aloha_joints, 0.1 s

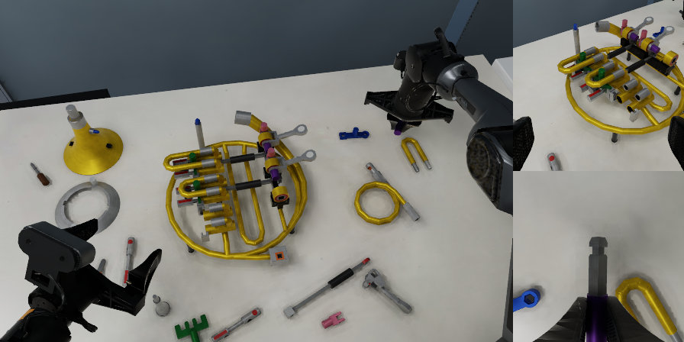R joints -5 133 -106 -5 56 25, 502 -354 60, 19 -12 -97, -48 -88 2, 13. L joints -4 47 -20 -81 21 91, 260 180 198, 74 -52 -42, -58 -82 0, 100. Camera -5 37 736, 54 -9 -83, -17 -99 0
[-0.076, 0.812, -0.342, -1.421, 0.363, 1.591, 1.00, -0.081, 2.314, -1.842, -0.094, 0.983, 0.431, 0.14]

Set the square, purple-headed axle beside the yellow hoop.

[-0.076, 0.812, -0.342, -1.421, 0.363, 1.591, 1.00, 0.057, 2.165, -1.612, -0.124, 0.893, 0.544, 0.00]
